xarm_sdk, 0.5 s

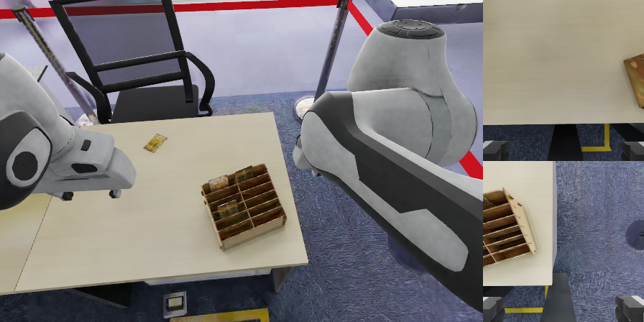R 332 -256 311, 0 -2 -100, 0 -100 2, 78. L 324 242 308, -1 2 -100, -3 -100 -2, 78. Camera 57 -37 739, 59 -4 -81, -9 -100 -1
right.set_servo_cartesian([331.5, -256.3, 310.9, 179.1, 0.1, 0.1])
right.set_gripper_position(850)
left.set_servo_cartesian([324.0, 241.8, 308.2, -178.9, 0.8, -1.5])
left.set_gripper_position(850)

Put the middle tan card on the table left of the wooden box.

left.set_servo_cartesian([328.3, 200.6, 284.6, -178.7, -0.6, 0.1])
left.set_gripper_position(746)
